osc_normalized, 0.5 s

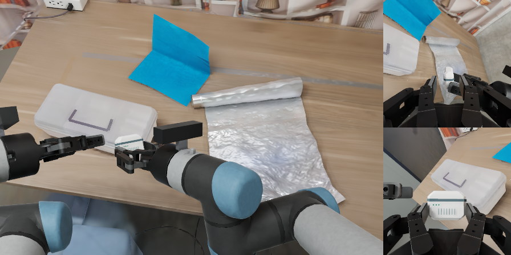R 345 190 229, 41 74 -54, 56 -67 -50, 57. L 326 267 275, 56 -67 -50, -15 -67 73, 36. Camera 45 25 873, 50 7 -86, 15 -99 0

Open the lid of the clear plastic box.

[0.000, 0.000, 0.000, 0.000, 0.000, 0.000, 0.59, 0.515, 0.632, -0.515, 0.885, -0.279, 0.036, 0.15]
